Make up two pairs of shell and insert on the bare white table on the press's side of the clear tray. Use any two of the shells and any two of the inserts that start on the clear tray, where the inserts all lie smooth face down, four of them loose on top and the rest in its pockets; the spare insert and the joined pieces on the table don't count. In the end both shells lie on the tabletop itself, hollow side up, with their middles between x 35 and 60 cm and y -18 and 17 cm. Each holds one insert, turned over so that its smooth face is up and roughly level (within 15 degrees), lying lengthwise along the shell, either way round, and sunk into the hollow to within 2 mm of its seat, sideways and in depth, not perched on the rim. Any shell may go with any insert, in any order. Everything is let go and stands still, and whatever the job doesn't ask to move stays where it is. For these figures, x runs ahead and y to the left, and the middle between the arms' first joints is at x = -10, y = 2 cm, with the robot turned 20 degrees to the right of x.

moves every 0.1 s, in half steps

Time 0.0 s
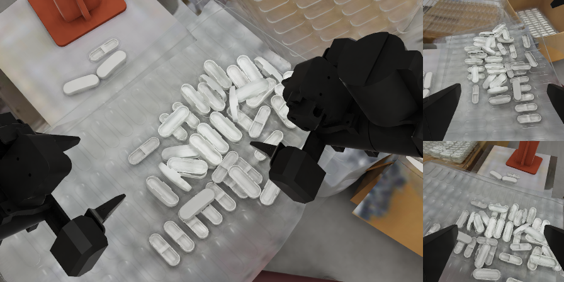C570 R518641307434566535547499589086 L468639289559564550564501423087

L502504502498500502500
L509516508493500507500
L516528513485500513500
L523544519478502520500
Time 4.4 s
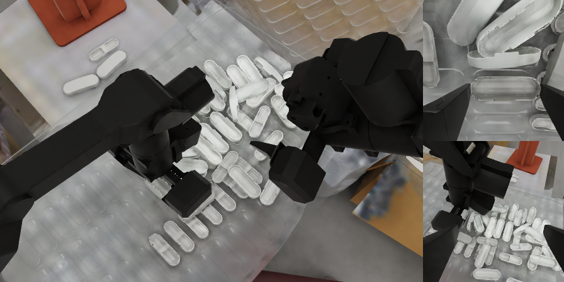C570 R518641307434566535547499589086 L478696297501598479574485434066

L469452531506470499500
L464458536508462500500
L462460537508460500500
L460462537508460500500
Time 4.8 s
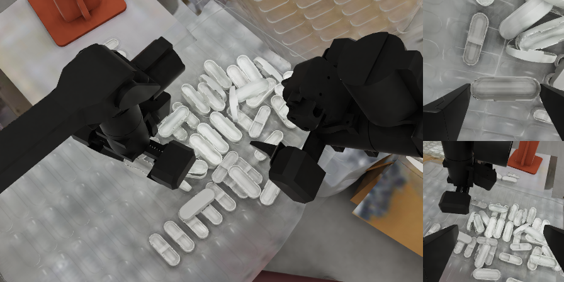C570 R518641307434566535547499589086 L472689304505599484586487451066

L460462537508462500500
L462462535509462498500
L462462537507460497500
L462460535507460497500
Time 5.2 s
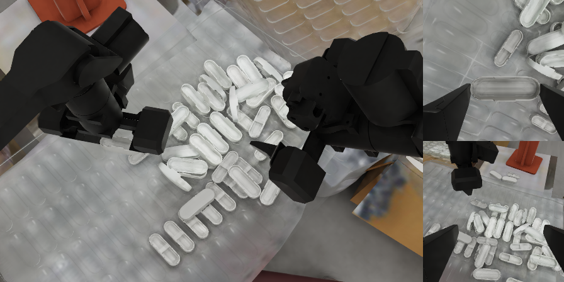C570 R518641307434566535547499589086 L463681312510599492597489479066

L462460537509462498500
L462460535509462498500
L462462537509462498500
L468468530505468497500
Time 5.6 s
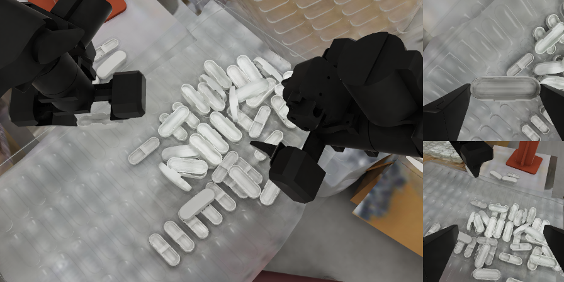C570 R518641307434566535547499589086 L455674320512599499599488505066

L475472524504474499500
L486484511502486498500
L497494504
hold
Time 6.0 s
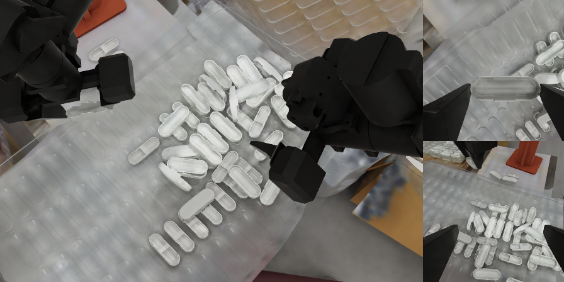C570 R518641307434566535547499589086 L453671322512599502598488514066

hold
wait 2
L497502504500496500500
L488514520500482502500
L476530540498464502500
